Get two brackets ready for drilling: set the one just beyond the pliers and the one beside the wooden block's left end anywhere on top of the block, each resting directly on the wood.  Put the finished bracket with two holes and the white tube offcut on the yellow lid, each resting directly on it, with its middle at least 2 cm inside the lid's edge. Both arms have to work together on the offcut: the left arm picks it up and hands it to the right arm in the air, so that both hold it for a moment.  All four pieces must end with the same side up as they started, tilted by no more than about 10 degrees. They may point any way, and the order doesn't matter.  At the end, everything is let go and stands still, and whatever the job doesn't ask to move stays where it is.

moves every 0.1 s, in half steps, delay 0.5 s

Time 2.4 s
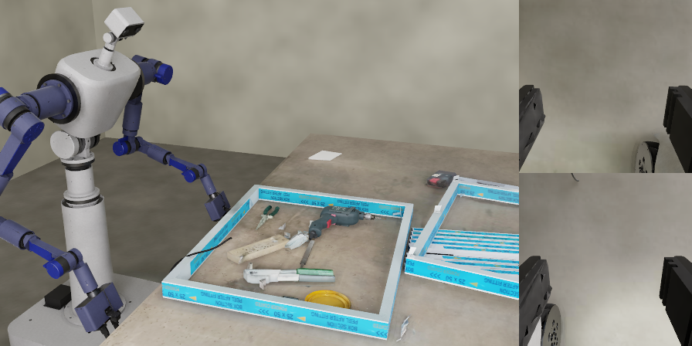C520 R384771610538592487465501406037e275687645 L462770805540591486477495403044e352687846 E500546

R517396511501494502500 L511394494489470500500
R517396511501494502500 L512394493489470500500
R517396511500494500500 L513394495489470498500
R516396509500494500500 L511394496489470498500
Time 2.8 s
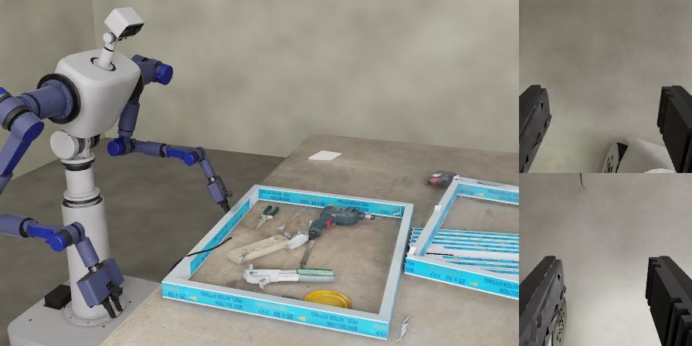C520 R386750612536592488468500405030e276687643 L462750805541590489499488401040e348687838 E500546

R516396509500494500500 L511394496489472500500
R520396507498494501500 L513392495489472500500
R524398508 L515392494487470499500
R542406499500494500500 L525396493487470499500
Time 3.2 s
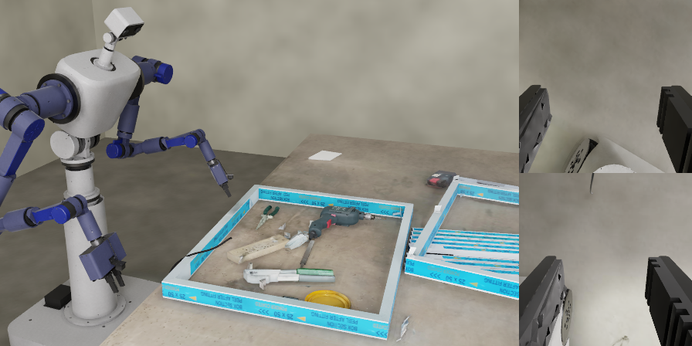C520 R389728614535593490472501404029e284690637 L463729806542590492522481404040e351688827 E500546

R558412491500494500500e638486430 L534398489489470498500
R566416488500494500500e637472426 L538398488489470498500
R566418488498494501500 L539398485489470498500
R558428491500494500500 L536410486490474497500
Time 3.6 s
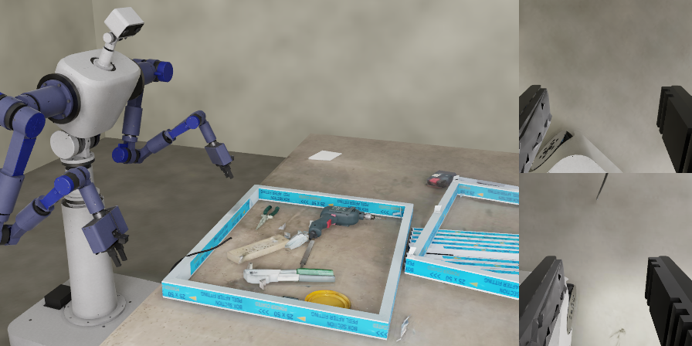C520 R393707615534594491475500403029e302693629 L464709806542591495543476413040e362690814 E500546

R548440492 L530424489492480497500
R525470497e538474464 L517456494494490496500
R506492500e505488473 L507482497
L501494497
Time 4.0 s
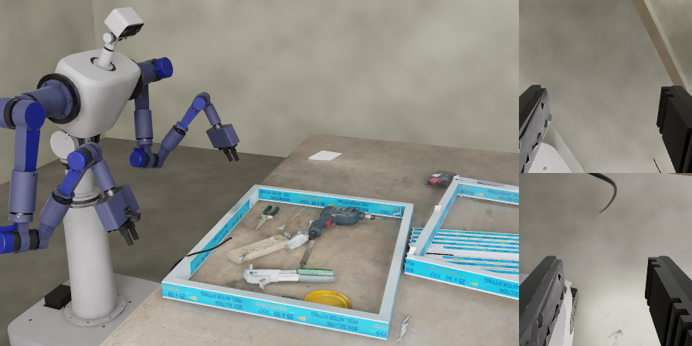C520 R405688613534594493478501402029e328690617 L470689804542591498562470428040e385690801 E500546

L501494497
L501494497
L501494497
hold
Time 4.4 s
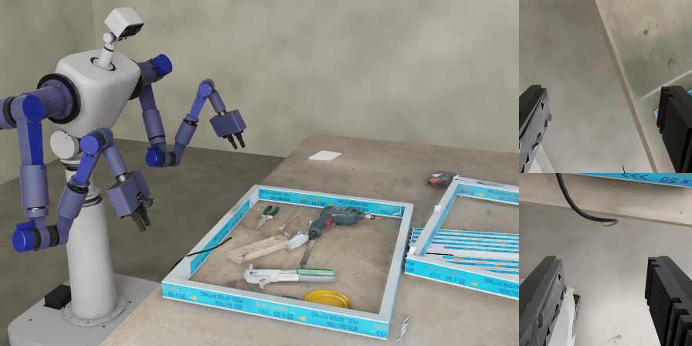C520 R413678611534594494480501402029e344684610 L476677803543590500570466437040e402686794 E500546

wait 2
B505500500
B510500500
B515500500
B518500500
B519500500
B519500500
B519500500
B519500500
